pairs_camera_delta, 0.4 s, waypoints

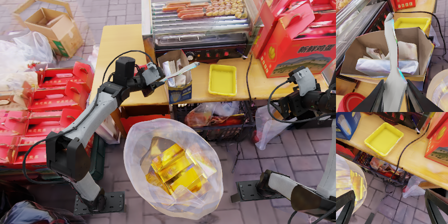R 402 -55 676, -24 -21 95, 88 -47 12, 97. L -32 -134 822, 73 -23 64, 41 90 -15, 30. Camera 816, -2 -48 -88

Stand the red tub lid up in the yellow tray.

R: position x=+0 y=+0 z=+0 rotation rx=-0.1 ry=+0.0 rz=+0.0 grip=+1 | L: position x=-5 y=+0 z=-6 rotation rx=+0.6 ry=-0.1 rz=+0.0 grip=+29
